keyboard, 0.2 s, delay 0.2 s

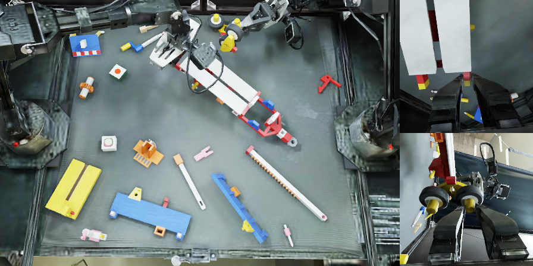R 118 840 625, -78 -8 -62, 23 -96 -16, 14. L -66 872 535, -2 100 -2, -59 -3 -81, 10. Camera 993, 0 93 35, 100 0 0

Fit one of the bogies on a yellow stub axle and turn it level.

R> x14 L> f1 x10
